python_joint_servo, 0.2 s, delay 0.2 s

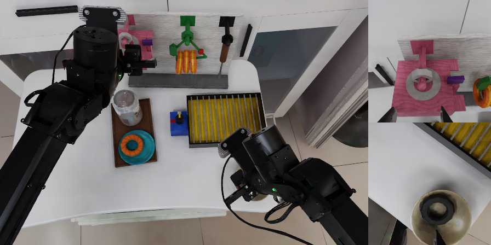R joints 34 87 87 -68 0 -2, 288 -125 133, 24 15 -96, 58 -82 2, 25. L joints -23 104 120 -39 -20 -9, 517 148 278, 85 -2 -53, -2 -100 0, 41. Camera 158 12 761, 38 0 -93, 1 -100 0
right.servo_j([0.589, 1.512, 1.510, -1.186, -0.001, -0.040])
right.gripper.move(0.025)
left.servo_j([-0.405, 1.818, 2.086, -0.687, -0.345, -0.161])
left.gripper.move(0.041)

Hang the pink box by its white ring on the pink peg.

right.gripper.move(0.026)
left.servo_j([-0.404, 1.820, 2.088, -0.694, -0.344, -0.170])
left.gripper.move(0.042)
